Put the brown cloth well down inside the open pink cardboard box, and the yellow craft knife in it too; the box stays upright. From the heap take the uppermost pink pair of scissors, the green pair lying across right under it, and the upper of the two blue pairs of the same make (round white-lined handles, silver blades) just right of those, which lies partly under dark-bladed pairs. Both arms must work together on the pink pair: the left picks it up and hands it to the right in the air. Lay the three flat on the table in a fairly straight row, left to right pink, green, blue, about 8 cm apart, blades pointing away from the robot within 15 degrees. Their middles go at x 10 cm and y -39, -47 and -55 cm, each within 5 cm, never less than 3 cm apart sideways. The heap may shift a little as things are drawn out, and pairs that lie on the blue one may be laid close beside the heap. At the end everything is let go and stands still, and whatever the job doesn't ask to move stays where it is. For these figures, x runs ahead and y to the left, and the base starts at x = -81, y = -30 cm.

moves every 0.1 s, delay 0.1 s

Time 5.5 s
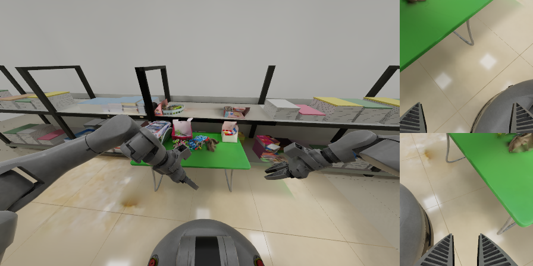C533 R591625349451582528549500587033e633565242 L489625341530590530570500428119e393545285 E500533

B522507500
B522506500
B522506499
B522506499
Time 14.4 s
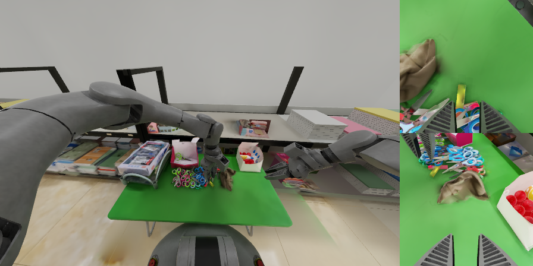C532 R587628346451582529551500586033e628568238 L517647353503600499425501434033e449516322 E500533

L505503502500506502500
L502501500
Le503496499
Le503496499
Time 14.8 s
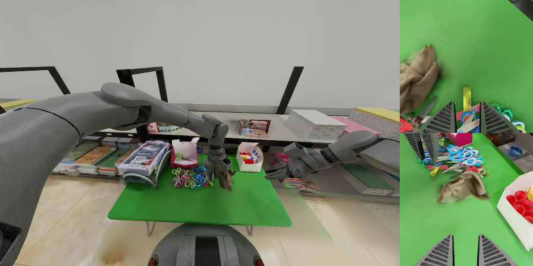C532 R587628346451582529551500586033e628568238 L518648354500600499420499440033e454516322 E500533

L502499501
L502499501
hold
hold
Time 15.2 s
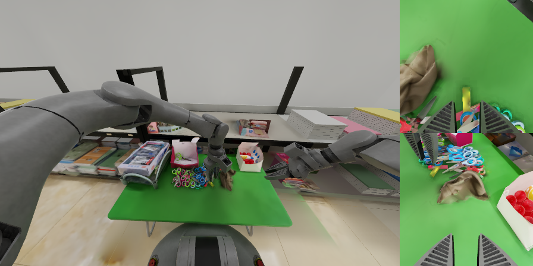C532 R587628346451582529551500586033e628568238 L519648354500600499420499440033e455516322 E500533

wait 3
L500505500
L500510500
L500521498
L501530498
L501528498
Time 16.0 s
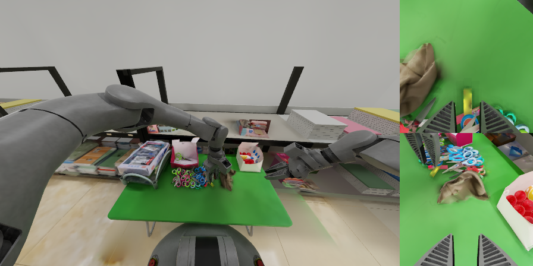C532 R587628346451582529551500586033e628568238 L519653354500600500420500440033e456519322 E500533

L501523497
L500517498
L500514498e506505499
L500509499e505501499
